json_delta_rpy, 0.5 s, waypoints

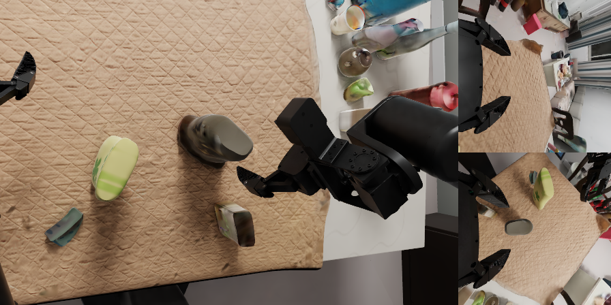R 303 -96 286, 18 20 -96, 75 -66 0, 105. L 478 340 155, 78 -22 -59, -27 -96 0, 105. Camera 304 187 851, -2 -38 -93, 1 -93 38

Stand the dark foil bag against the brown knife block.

{"right": {"position": {"x": 8.4, "y": 14.6, "z": -69.1}, "rotation": {"roll": 6.2, "pitch": -5.2, "yaw": 2.2}, "grip": 0.96}}
